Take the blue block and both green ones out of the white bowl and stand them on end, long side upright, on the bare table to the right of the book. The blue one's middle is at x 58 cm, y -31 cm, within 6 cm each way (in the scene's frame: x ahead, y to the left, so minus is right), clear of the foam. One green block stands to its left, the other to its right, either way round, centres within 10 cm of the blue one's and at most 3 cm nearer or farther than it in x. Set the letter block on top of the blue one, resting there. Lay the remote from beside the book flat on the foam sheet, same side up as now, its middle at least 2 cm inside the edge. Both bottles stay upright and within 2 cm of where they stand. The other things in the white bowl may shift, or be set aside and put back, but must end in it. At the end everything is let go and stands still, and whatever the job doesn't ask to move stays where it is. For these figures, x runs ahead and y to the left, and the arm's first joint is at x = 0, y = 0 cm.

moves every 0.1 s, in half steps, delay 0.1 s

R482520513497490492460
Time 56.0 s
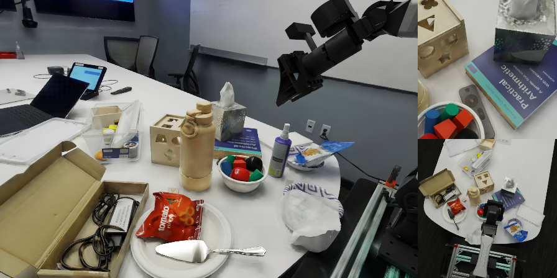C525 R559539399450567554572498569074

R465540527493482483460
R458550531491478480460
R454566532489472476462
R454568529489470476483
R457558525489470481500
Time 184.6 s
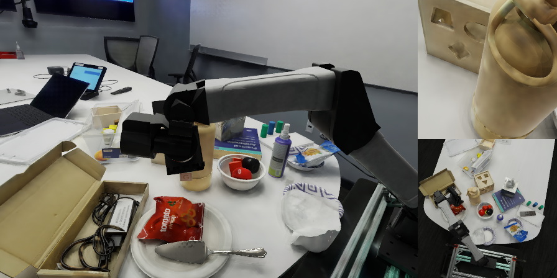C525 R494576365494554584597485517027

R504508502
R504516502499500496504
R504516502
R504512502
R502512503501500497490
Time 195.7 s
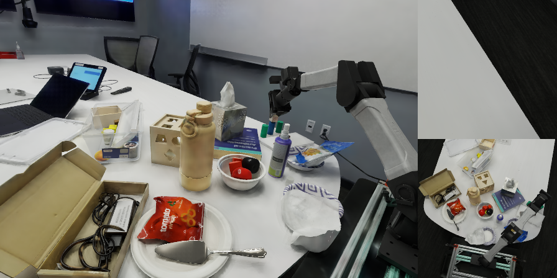C525 R585585497486563576597496522026

R499498498500500500504
R499502498
R499506498
R497510499
R498516501500500500490
R497516499
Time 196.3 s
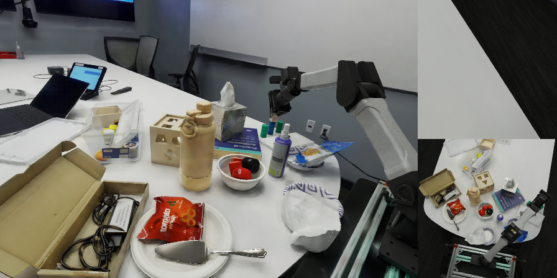C525 R585585497486563576597496522027

R497514499500500500504
R499512498
R499512498
R499512498
R499512498499500498490
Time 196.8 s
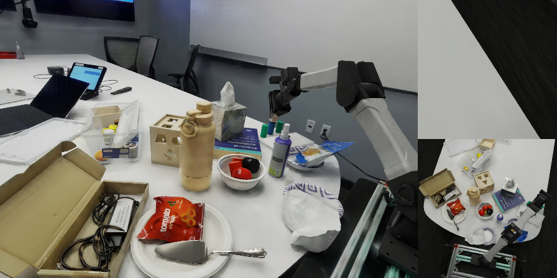C525 R585586497485563576597496522027

R499510498
R498506501500500500504
hold
hold
hold
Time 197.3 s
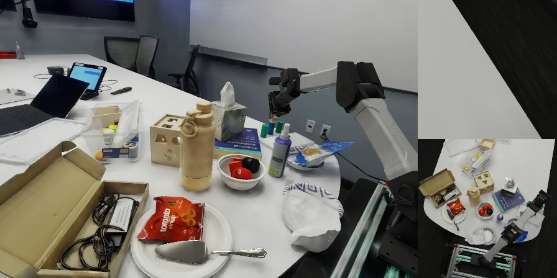C525 R585586497485563576597496522027

R500502500500502500490
R501502497499502498522
R501502497499502498523
R502502499498500501517
hold
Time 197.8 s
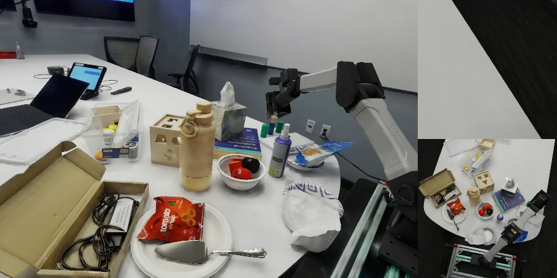C525 R585587497485563576597496522049

hold
hold
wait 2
R503484486
R505470475
R508448455
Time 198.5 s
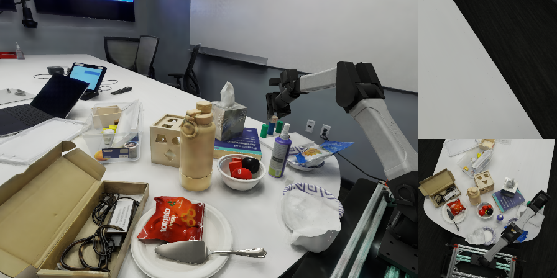C525 R585590495486566574597496522047

R508404448
R507354444514500503500
R502354472519502504500
R505358465519502504500
R507378447514500503500
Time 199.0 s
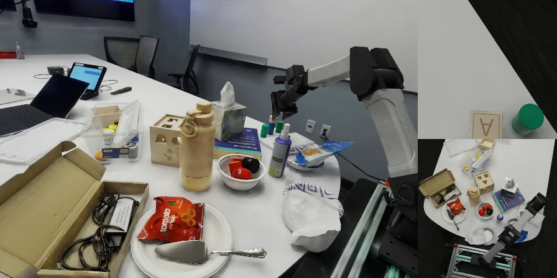C525 R587578486486565574597496522047

R511394422506500501500
R506412445506500501500
R500426471508500502500
R496450488508502502500
R498470489
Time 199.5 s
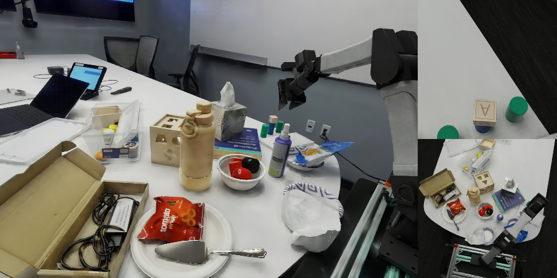C525 R589568477486565575597496522047

R498472489
R497466492
R498464494506502501500
R498468497
R500478500
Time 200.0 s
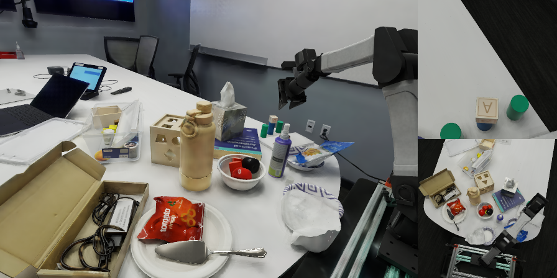C525 R588566476486564575597495522047

R503494501
R501504502
R501506502
hold
hold
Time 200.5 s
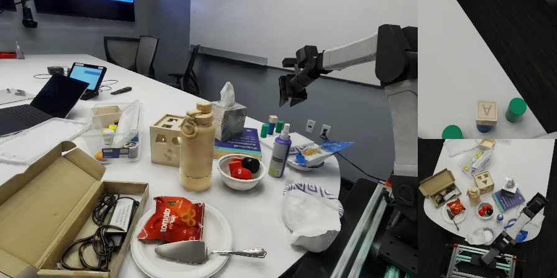C525 R588564476486563576598495521047

hold
hold
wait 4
R499504503
R500506500
R500506500
